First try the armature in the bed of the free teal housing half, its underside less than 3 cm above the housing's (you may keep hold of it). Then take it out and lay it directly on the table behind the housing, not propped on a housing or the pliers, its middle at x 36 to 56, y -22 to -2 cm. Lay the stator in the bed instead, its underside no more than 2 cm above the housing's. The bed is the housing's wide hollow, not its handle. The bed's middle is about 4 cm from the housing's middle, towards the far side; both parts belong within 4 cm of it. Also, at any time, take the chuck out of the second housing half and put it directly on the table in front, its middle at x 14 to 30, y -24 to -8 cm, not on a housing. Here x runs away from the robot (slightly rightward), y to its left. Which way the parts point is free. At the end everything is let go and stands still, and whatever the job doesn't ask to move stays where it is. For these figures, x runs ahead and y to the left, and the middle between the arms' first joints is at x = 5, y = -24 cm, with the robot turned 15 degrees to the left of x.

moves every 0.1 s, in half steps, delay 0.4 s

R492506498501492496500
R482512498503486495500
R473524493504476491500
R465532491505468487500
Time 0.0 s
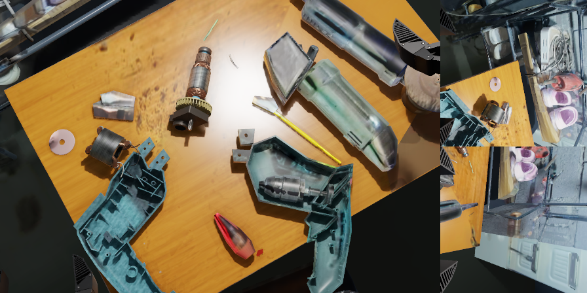C581 R558689328452556568580496559094e601680213 L436726250482558579598501522095e470658124

R463536491506466485494
R459538490505466487494
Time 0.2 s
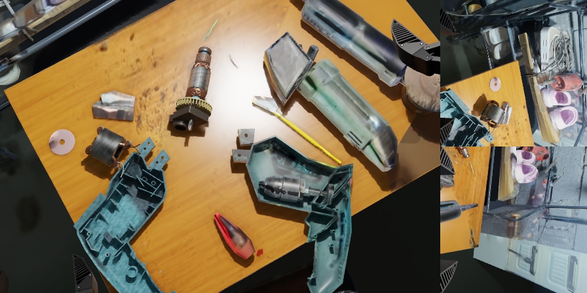C581 R556690328450556567577493563094e603679213 L436726250482558579598501522095e470658124

R460538488505464487493
R460538488506464485495e546470538
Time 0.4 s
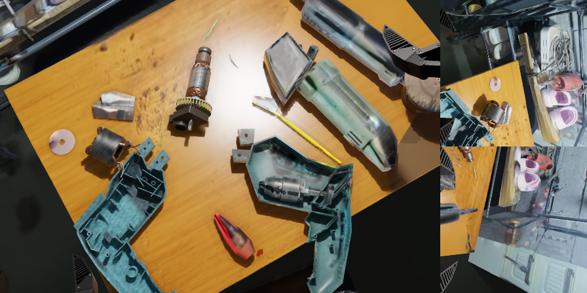C581 R552692328445556562569488571094e607676214 L436726250482558579598501522095e470658124

R459538490506464485495
R459536490506464485500
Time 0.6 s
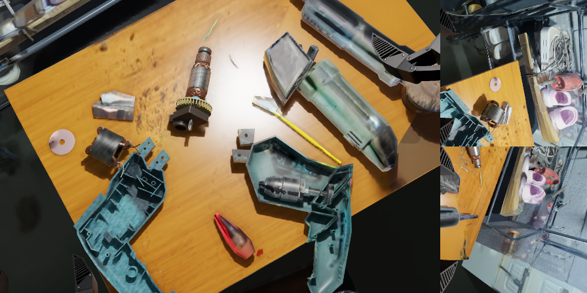C581 R548695327440557556559483579091e612673215 L436726250482558579598501522095e470658124

R461534492506466485495
R458534494508464485500
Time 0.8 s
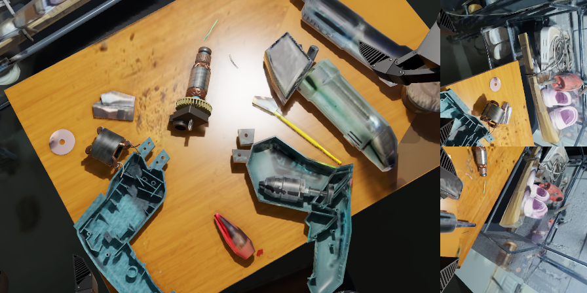C581 R544699326436559550547478586087e616671219 L436726250482558579598501522095e470658124

R459534492508464485495
R461534492508464485500
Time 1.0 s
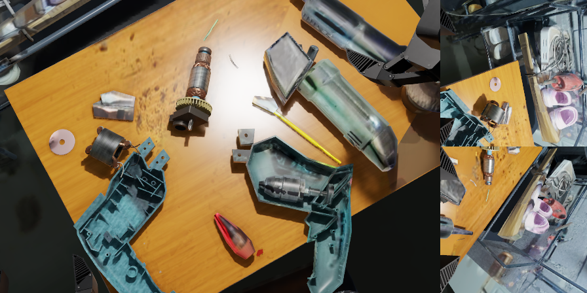C581 R539702325433561543534474590085e620668224 L436726250482558579598501522095e470658124

R459532492508464485495
R460534494508464485500
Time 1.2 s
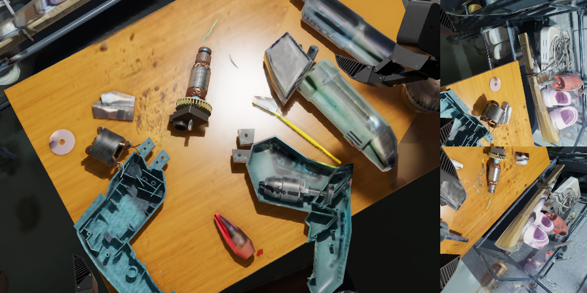C581 R534707324431564534517469593082e622665231 L436726250482558579598501522095e470658124

R458532494508464485495
R460532494508466485500
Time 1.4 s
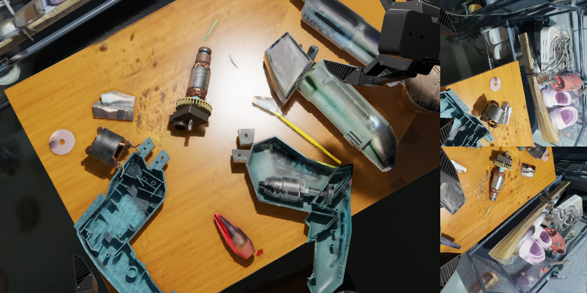C581 R531709323431566529506466594080e623664236 L436726250482558579598501522095e470658124

R458530494508464485495
R460532494508464485500
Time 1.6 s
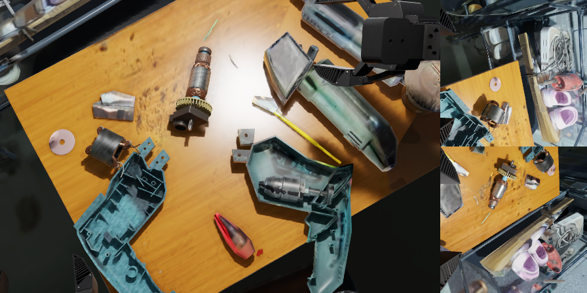C581 R526712322431569521492463593078e622663242 L436726250482558579598501522095e470658124

R460530496508464485494
R458532496507464487500
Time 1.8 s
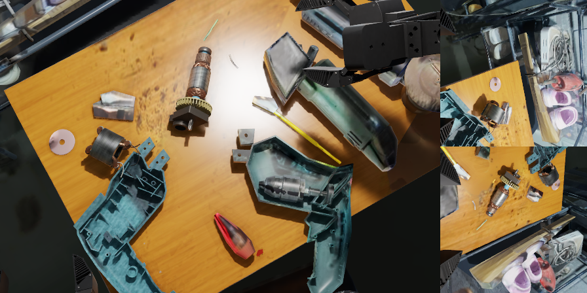C581 R522716321432572515479461590075e621663248 L436726250482558579598501522095e470658124

R456530495507466487495
R460532496508466485500
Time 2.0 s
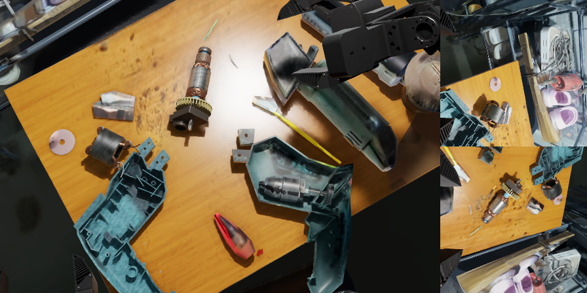C581 R518719320435576508464460585073e618664254 L436726250482558579598501522095e470658124

R458528496508464485495
R457530498507464487500
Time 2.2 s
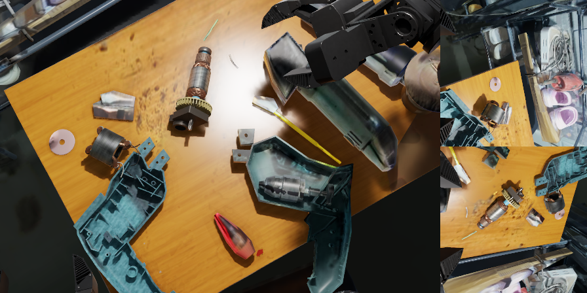C581 R514722320438578501451460578070e614665259 L436726250482558579598501522095e470658124

R457530498507466487495
R460530496508466485500
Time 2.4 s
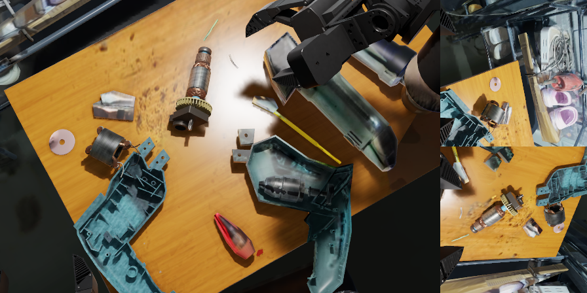C581 R510726319442582496440461570068e608666264 L436726250482558579598501522095e470658124

R462526497507466487495
R468524498507472489500
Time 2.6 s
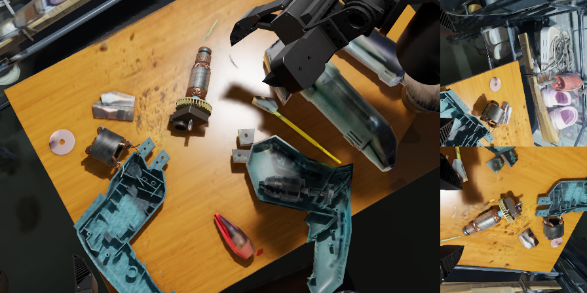C581 R505730318449585490427463558065e601667269 L436726250482558579598501522095e470658124

R475520500504480491500
R480516497504482493500
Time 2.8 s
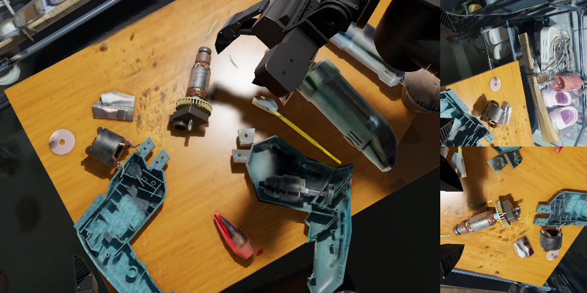C581 R502732317453587487420465549063e596667273 L436726250482558579598501522095e470658124

R484512500504484493500
R486510499503488495500
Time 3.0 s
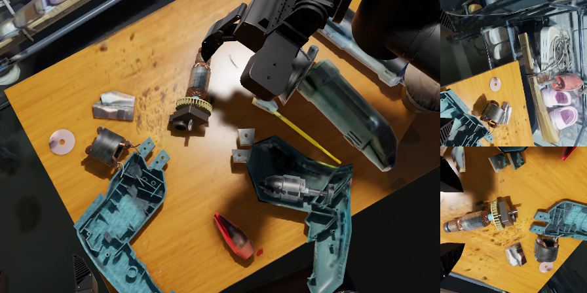C581 R498735317458589484414467540060e590667276 L436726250482558579598501522095e470658124

R488508499503490497500
R492508500501492496500
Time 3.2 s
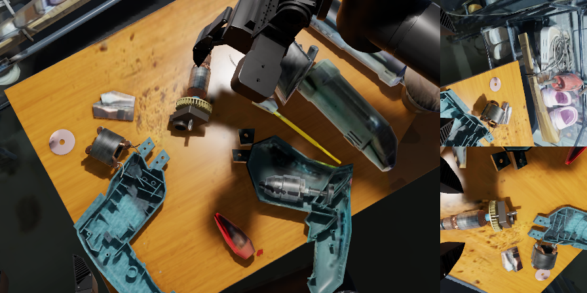C581 R496737316462591483410469532060e585667279 L436726250482558579598501522095e470658124

R493504502
R494504500503494497500
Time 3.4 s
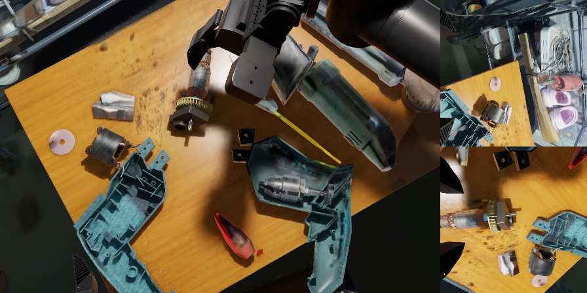C581 R494737316464592482409470529060e583667280 L436726250482558579598501522095e470658124

R492506498503492497500
R488506497501492496500
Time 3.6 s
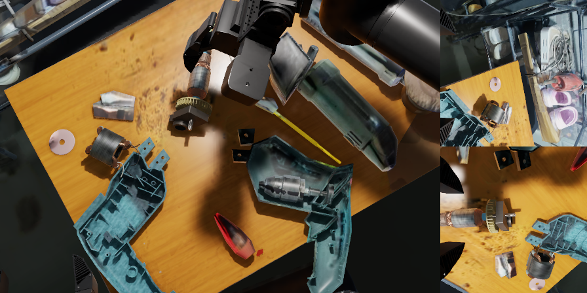C581 R494738316466592482408471526060e581666281 L436726250482558579598501522095e470658124

R496504501
hold
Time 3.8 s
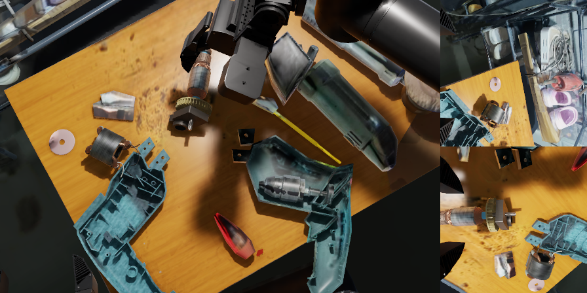C581 R493739316467593482407472524060e579666281 L436726250482558579598501522095e470658124

hold
hold
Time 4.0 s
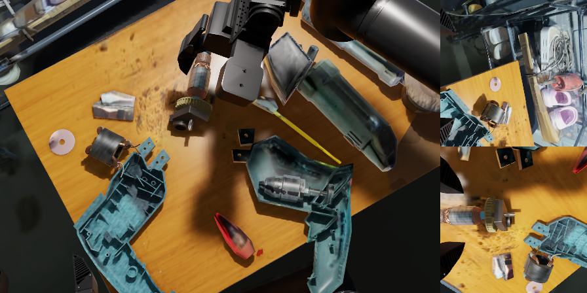C581 R492739316469593481406473522060e578666282 L436726250482558579598501522095e470658124

R497518495
R494534490
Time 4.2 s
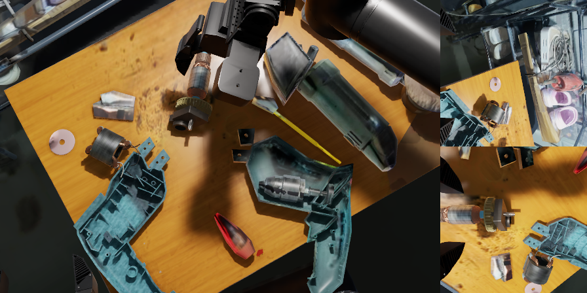C581 R492740316469593481406473521060e577666282 L436726250482558579598501522095e470658124

R486550482
R484560483
R485552484
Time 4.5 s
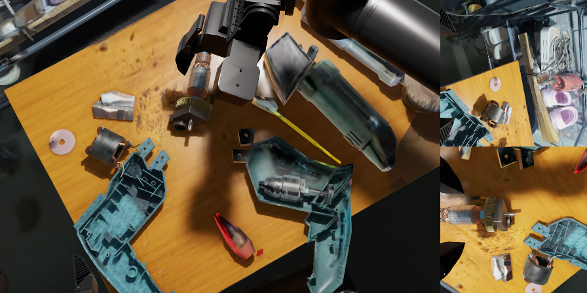C581 R491742316469593482406473521060e576666282 L436726250482558579598501522095e470658124

R490538489
R491526496
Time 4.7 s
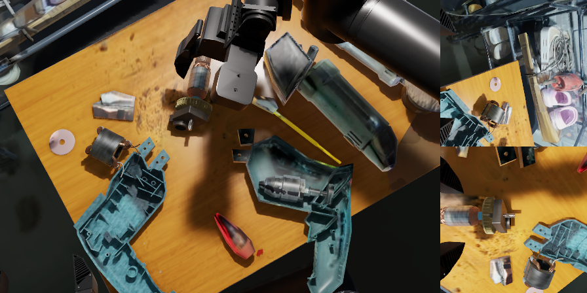C581 R490745315469593482406473521060e574667281 L436726250482558579598501522095e470658124

R491520496
R494510499500502502460
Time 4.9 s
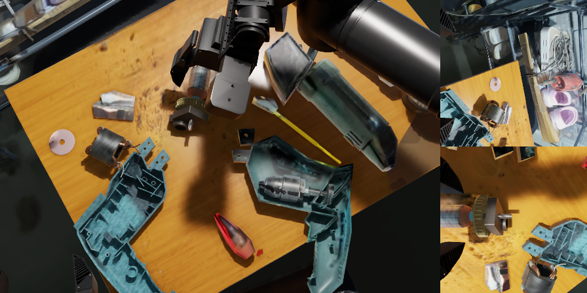C581 R489751313470593481406473521060e571668281 L436726250482558579598501522095e470658124

R498502500500500502460
R500500500500500500460
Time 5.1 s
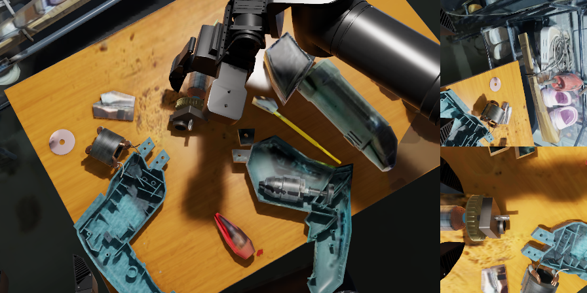C581 R488754312470593481406474521060e569668281 L436726250482558579598501522095e470658124

R500500502500500500468
R500500502500502500470
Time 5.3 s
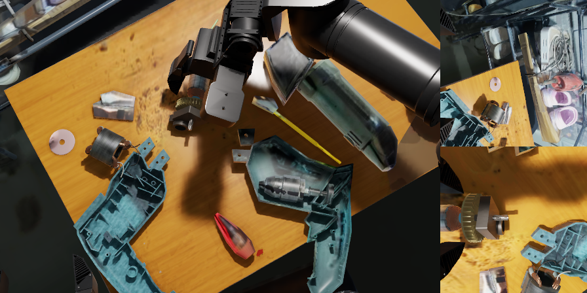C581 R487755312469593481406473521051e569668280 L436726250482558579598501522095e470658124

R500500500500502500470
R500500500500500500470
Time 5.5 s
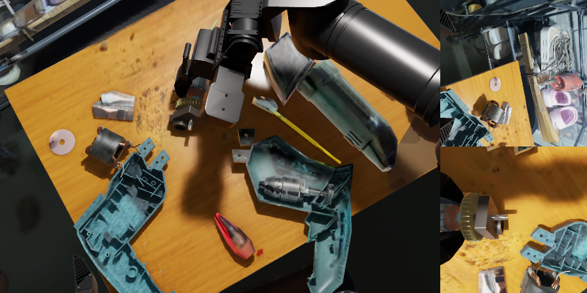C581 R488755312469593481406473521030e568668280 L436726250482558579598501522095e470658124

R500480500
R500462500
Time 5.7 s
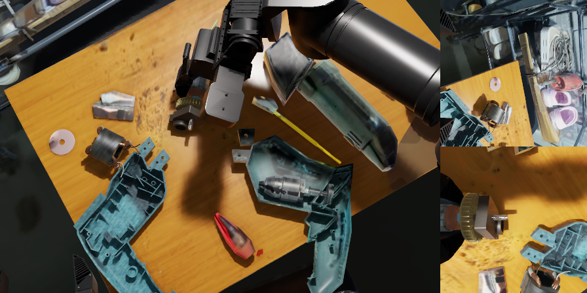C581 R487755312469593481406473521031e568668280 L436726250482558579598501522095e470658124

R493438502
R491428502
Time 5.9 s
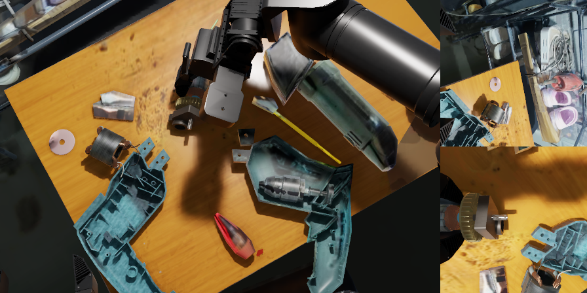C581 R488755312469593481406473521030e569668280 L436726250482558579598501522095e470658124

R491440502
R494456500
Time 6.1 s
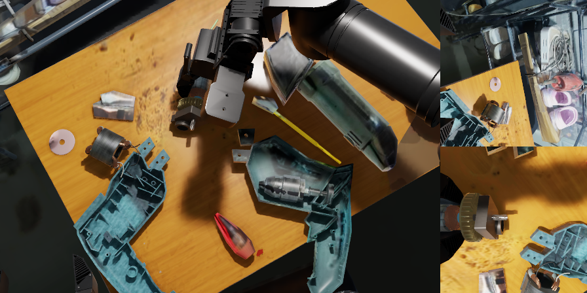C581 R489753312471594481406475521030e570668280 L436726250482558579598501522095e470658124

R496478499
R496490501
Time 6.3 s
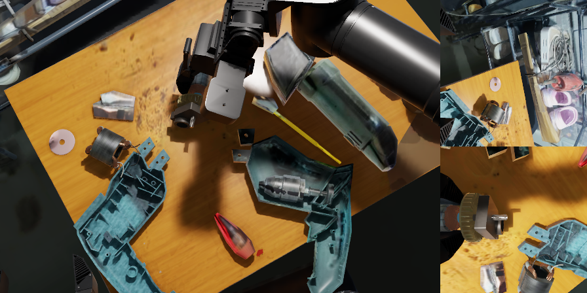C581 R488746312471594481406475521030e573668280 L436726250482558579598501522095e470658124

R496496501
R496494501
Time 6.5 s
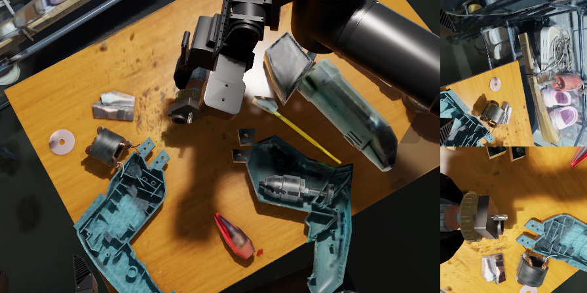C581 R488742312470594481406474521030e574668280 L436726250482558579598501522095e470658124

R496494501
R496496501
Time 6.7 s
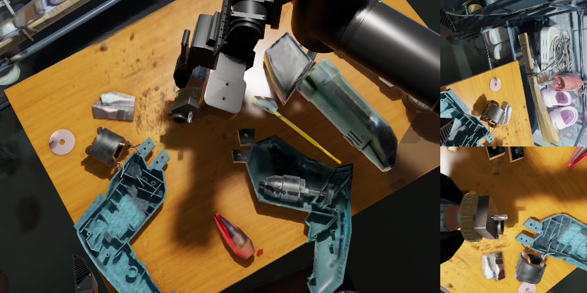C581 R488741312470593481406474521030e575668280 L436726250482558579598501522095e470658124

hold
hold
R488498483500506502490
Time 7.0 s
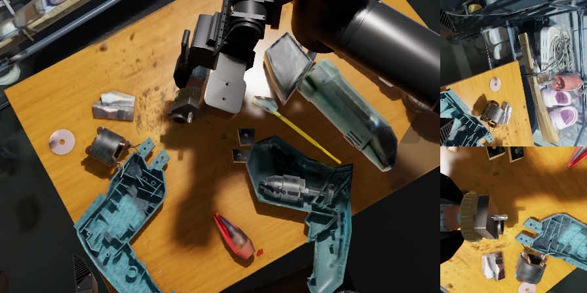C581 R488741312470593481406474521030e575668280 L436726250482558579598501522095e470658124

R478498464500512502490
R470500441500514500490
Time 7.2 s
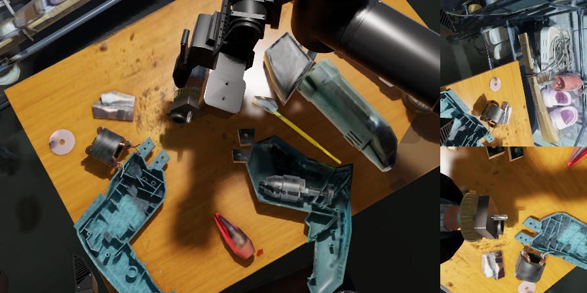C581 R488741312470593481406474521030e575668280 L436726250482558579598501522095e470658124

R467500436500516500490
R464498437500514502490
R466498438500514500490
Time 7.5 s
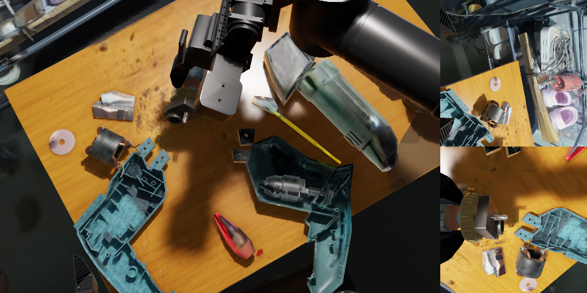C581 R485740309468593483407473526030e576670278 L436726250482558579598501522095e470658124

R465498433500516500490
R459498426500516502490
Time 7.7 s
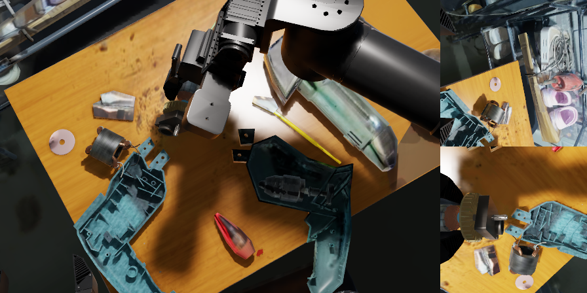C581 R482741304467593485409473532030e577673274 L436726250482558579598501522095e470658124

R461500426498516501490
R461498426498516501490
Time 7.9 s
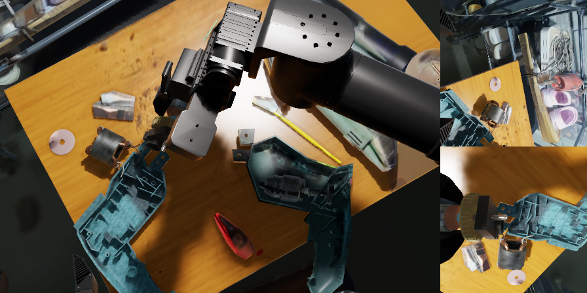C581 R479741299467594488411474537030e577676269 L436726250482558579598501522095e470658124

R462498429500516500490
R461498426500516500490
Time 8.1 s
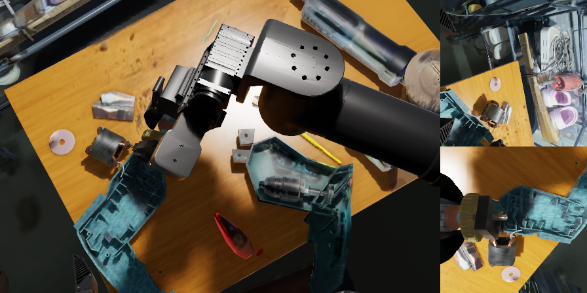C581 R475740292466593490414473543030e576679265 L436726250482558579598501522095e470658124

R461500426498516501490
R461500426498516501490e473512468
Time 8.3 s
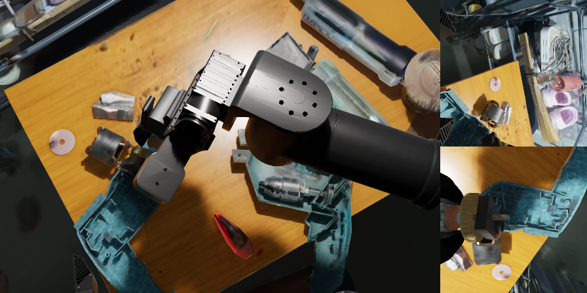C581 R472740286465593492417473549030e574682260 L436726250482558579598501522095e470658124

R465512433500514500490e473508475
R469518443502510500490
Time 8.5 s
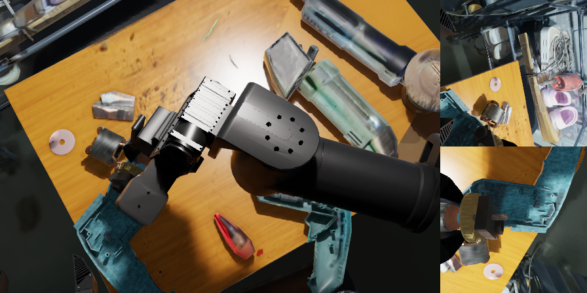C581 R468740279465593495421473555031e571684255 L436726250482558579598501522095e470658124

R477522453500510500490
R487516470
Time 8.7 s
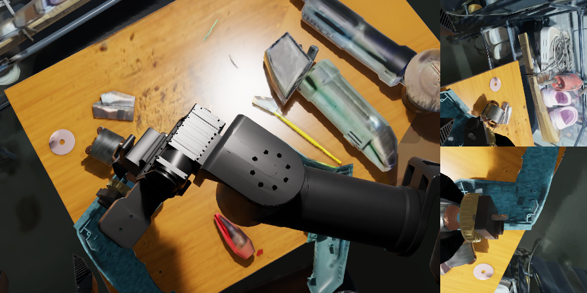C581 R465741272464593496425474561031e569686251 L436726250482558579598501522095e470658124

R495518488e498498510
R499524498e501496519
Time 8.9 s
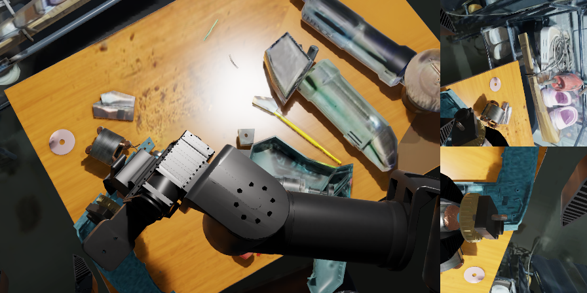C581 R461742267464593499428473563031e566687248 L436726250482558579598501522095e470658124

R501526502
R500520500
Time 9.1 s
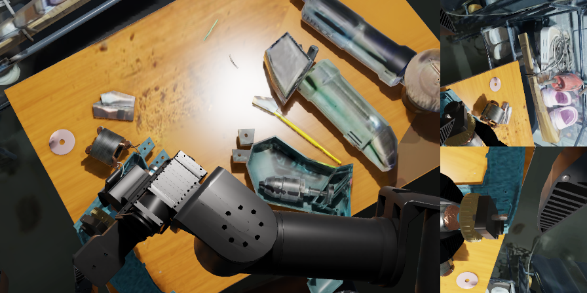C581 R460744264464593499429473565031e565687246 L436726250482558579598501522095e470658124

R499516498
R499510498
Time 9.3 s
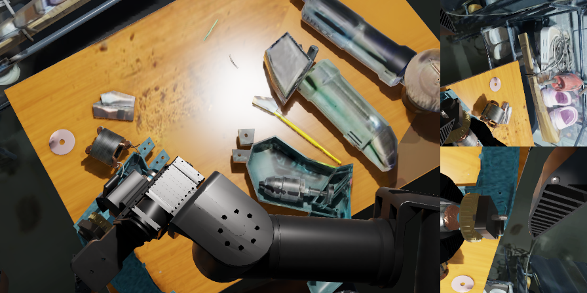C581 R460746264464593499430473566031e564687247 L436726250482558579598501522095e470658124

R497508495e500496516
R497510497e499494520
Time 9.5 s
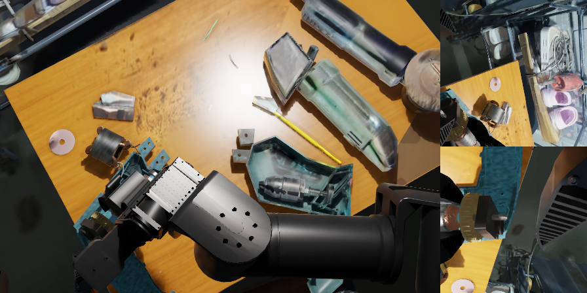C581 R460749264464593499429473566031e564687247 L436726250482558579598501522095e470658124

R500512502
R502512500
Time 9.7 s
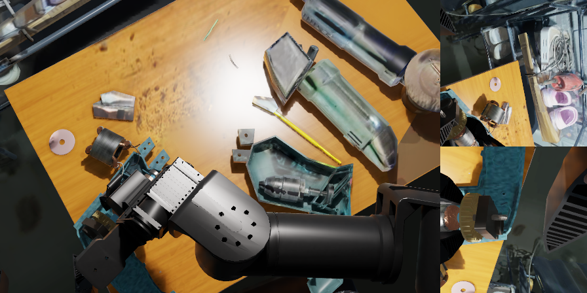C581 R460750264464593499429473566031e564687248 L436726250482558579598501522095e470658124

R500508498
R500504498
